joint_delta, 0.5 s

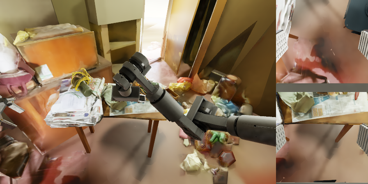R joints -33 114 63 -93 -10 116 53, 528 18 335, 62 -3 -79, -5 -100 0, 81. L joints 68 41 -90 -100 -87 93 41, 433 503 299, 11 -39 -92, -96 -27 0, 81. Torso joints 173. Base. Camera 57 -2 784, 77 -3 -64, -2 -100 3

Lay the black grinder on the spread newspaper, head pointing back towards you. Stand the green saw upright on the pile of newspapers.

B525501493
